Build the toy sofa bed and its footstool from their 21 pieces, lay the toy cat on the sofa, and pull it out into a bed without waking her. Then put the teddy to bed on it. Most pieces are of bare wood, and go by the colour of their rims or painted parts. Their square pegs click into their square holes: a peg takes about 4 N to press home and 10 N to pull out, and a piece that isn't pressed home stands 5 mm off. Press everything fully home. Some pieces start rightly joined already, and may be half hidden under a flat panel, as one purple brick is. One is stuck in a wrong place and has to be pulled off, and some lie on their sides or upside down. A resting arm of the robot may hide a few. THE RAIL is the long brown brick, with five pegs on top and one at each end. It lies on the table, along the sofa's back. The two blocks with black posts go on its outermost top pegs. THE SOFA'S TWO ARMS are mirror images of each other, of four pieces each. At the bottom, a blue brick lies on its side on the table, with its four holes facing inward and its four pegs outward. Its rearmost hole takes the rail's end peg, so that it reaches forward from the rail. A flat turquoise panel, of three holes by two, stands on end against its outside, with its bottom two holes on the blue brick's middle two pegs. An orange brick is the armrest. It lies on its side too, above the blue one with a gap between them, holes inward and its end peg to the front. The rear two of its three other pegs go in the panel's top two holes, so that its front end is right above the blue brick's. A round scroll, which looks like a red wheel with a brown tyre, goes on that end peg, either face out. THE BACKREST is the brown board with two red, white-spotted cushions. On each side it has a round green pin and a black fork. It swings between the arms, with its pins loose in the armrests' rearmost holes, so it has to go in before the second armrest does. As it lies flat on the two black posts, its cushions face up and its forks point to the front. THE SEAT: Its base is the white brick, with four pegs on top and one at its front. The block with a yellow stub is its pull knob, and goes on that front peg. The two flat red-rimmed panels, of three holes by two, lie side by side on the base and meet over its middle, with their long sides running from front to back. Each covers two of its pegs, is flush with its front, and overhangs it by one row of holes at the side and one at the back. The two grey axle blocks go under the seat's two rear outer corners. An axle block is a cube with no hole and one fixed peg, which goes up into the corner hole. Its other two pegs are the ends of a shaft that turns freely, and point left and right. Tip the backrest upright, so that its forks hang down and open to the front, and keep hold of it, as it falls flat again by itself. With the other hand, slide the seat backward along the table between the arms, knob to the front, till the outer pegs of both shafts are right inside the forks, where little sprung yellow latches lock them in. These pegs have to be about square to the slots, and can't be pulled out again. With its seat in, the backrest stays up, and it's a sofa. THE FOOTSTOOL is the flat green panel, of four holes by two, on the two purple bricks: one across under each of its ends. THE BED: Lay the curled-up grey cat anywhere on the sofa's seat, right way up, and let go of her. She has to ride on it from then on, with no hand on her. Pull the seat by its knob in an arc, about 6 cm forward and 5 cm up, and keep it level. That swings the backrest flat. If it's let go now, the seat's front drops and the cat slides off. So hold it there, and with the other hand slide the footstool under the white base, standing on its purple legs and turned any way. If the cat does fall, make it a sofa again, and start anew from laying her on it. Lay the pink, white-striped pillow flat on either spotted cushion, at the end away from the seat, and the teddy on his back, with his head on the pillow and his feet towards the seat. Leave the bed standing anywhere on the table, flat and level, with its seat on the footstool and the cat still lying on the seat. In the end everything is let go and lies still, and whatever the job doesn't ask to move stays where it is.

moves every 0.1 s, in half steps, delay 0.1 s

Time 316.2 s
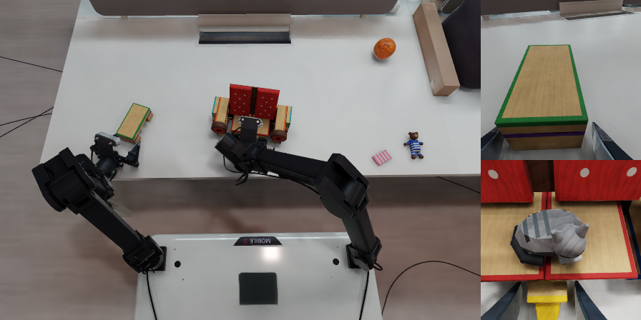C569 R511724356510571570599500485049 L410724360534525590593502464080

R500504497
R499502498499498498460 L498500501500498500460
R499500498500498500460 L500500500500498500460
R499500498500500500465 L500500500500498500460
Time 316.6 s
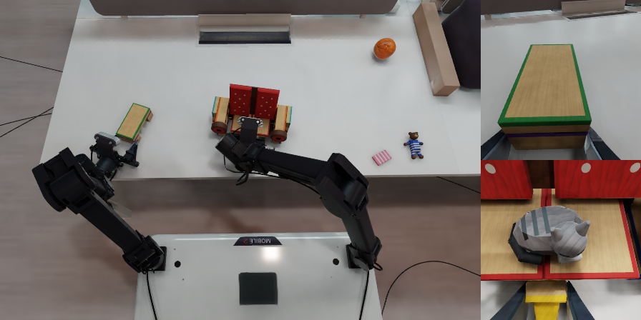C569 R511725356510571569599500486033 L409724360533526591594502465064

R499500498500500500470 L500500500500500500460
R499500498500500500470 L500500500500500500460
R499500498500500500470 L500500500500500500460
hold
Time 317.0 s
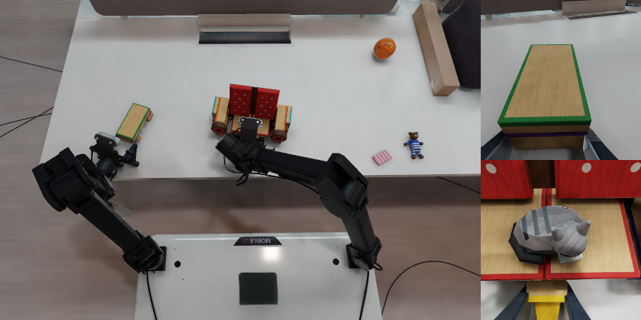C569 R511725356510571569599500486031 L409724360533526591594502466063

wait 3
R499500496 L502482499
R498500491 L503462497
R497500484 L524464488500514500490
R497500480 L546478481500526500490
R496498475 L567494469499538498490
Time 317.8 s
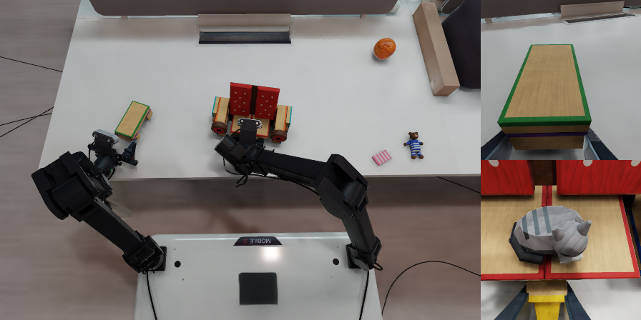C569 R510725355510571570599499486031 L411720359535527590593501463063

R496494473 L574498464503544500490
R499492473 L577500461503546500490
R498490476496500501490 L575498463504544499490
R498486476 L572494465506542498490
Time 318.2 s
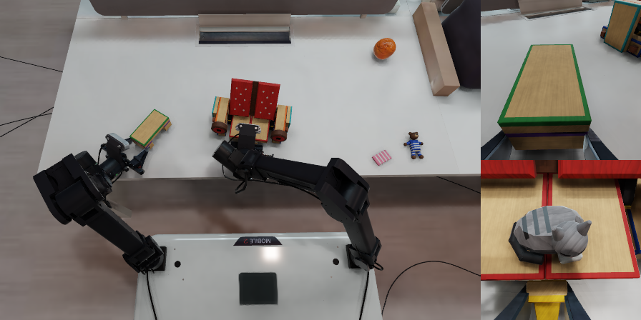C569 R509724350510571570599499486031 L424721352555529578582500442063

R498486476 L569494465506540498490
R500484477 L566492465506540498490
R500482477 L564490464506538495490
R500480477496500501490 L565488463507536492490
